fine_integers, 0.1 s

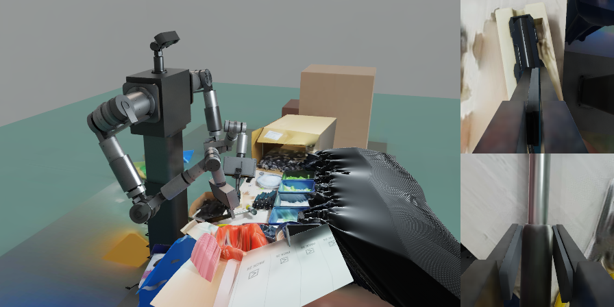R 403 -175 31, 20 22 -96, 76 -65 1, 19. L 363 17 50, 7 -48 -88, -99 -14 0, 0. Camera 942 -1679 889, -32 88 -34, 94 34 0
40278,-17492,3140,-27194,-12626,-4147,1887,36346,1749,4962,20845,-18094,5351,0

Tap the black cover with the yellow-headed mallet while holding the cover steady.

40058,-17224,4289,-27056,-12579,-4340,0,36348,1731,4788,20830,-18109,5351,0
